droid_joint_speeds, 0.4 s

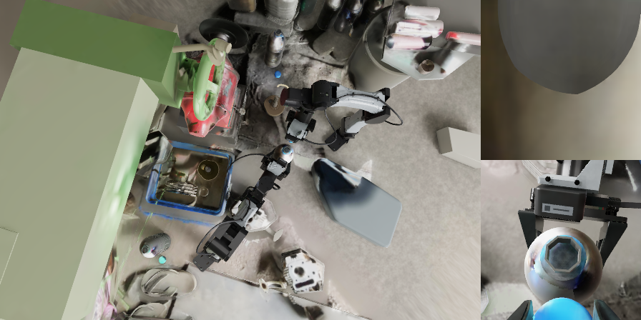R joints 46 89 107 -92 -37 -64, 128 -125 314, -28 57 -77, 91 43 -1, 29. L joints -78 104 44 48 -5 -1, 111 -83 148, 27 -94 -20, -96 -28 -1, 75. Camera 70 182 1502, 10 -9 -99, -66 -75 0

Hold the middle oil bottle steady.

[0.13, 0.01, -0.08, 0.17, 0.06, 0.20, 0.82, 0.01, 0.00, 0.00, 0.02, 0.01, 0.00, 0.65]
